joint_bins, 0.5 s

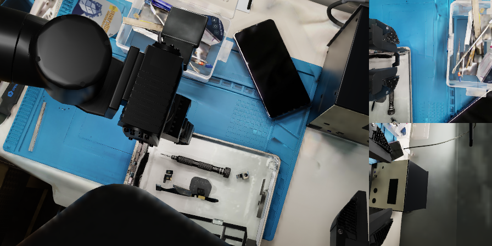R joints 72 -8 -7 -149 -7 -2 4, 268 -226 211, 95 14 -27, 15 -99 2, 82. L joints -69 46 -101 -123 145 7 78, 270 97 63, 0 3 -100, -1 -100 -3, 29. Camera 154 16 838, 17 6 -98, 31 -95 0

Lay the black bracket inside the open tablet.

128 128 128 128 128 128 128 255 122 113 115 124 130 106 127 82
